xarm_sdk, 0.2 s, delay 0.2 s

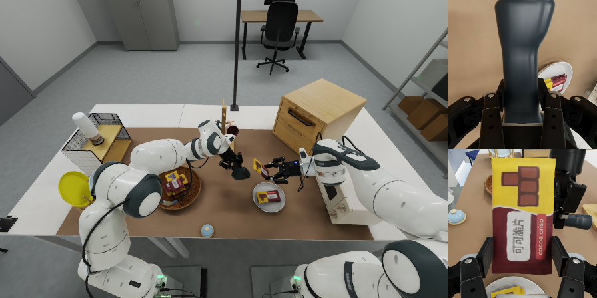R 416 -181 208, 11 91 -41, 99 -12 0, 66. L 512 -50 100, -17 -50 -85, 12 -86 49, 43. Camera -81 17 964, 65 1 -76, 1 -100 -1
right.set_servo_cartesian([415.7, -181.4, 208.0, -179.4, -65.9, 82.5])
right.set_gripper_position(639)
left.set_servo_cartesian([512.1, -50.2, 100.4, 150.1, 12.1, 1.0])
left.set_gripper_position(415)

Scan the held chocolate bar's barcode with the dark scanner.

right.set_servo_cartesian([415.7, -181.4, 208.5, -179.4, -65.9, 82.6])
right.set_gripper_position(252)
left.set_servo_cartesian([509.1, -36.9, 80.8, 159.7, 8.6, 2.7])
left.set_gripper_position(28)
